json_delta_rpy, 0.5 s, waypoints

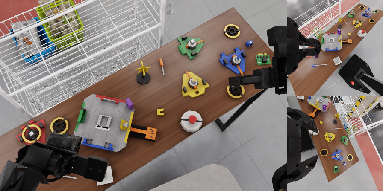R 321 -410 224, 42 6 -90, -32 -92 -21, 98. L 395 125 249, 24 -23 -94, -65 69 -33, 0. Camera 152 51 1089, 31 -18 -93, -51 -86 0

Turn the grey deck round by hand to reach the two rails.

{"right": {"position": {"x": 0.0, "y": 0.1, "z": -0.1}}, "left": {"position": {"x": 11.6, "y": -49.9, "z": -2.2}, "rotation": {"roll": 7.8, "pitch": -4.1, "yaw": -32.6}}}
